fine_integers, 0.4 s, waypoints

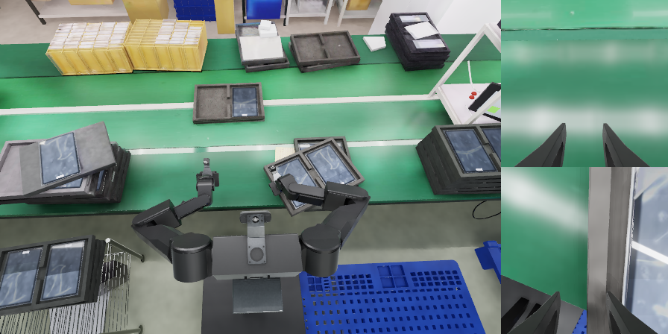R 384 -139 84, 24 12 -96, 41 -91 -1, 41. L 447 191 152, 71 0 -70, -2 -100 -1, 32. Camera -159 34 1309, 48 -3 -88, -5 -100 1
38388,-13936,8365,-29795,-6434,-4089,4099,44715,19102,15195,-28942,293,-12140,3180

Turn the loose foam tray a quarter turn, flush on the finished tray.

38637,-14420,6617,-29974,-6154,-4063,4174,44732,19132,15216,-28962,278,-12095,3209
